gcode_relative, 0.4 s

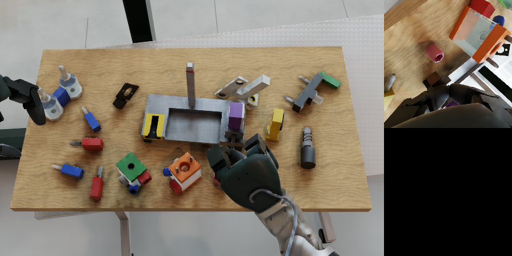R 301 -36 138, 74 30 -60, 19 76 62, 0, tips -23 77 119, -20 82 117, -53 37 50. L 279 261 248, -34 -59 -73, 92 -37 -13, 50, tips 22 50 121, 23 109 118, 49 35 46. Camera 1 3 803, 46 3 -89, 1 -100 -3

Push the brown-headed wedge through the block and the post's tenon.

T1 G91 G1 X1.1 Y0.0 Z1.3
T2 G91 G1 X0.0 Y0.0 Z0.0 A0.0 B0.0 C0.0 S56.0
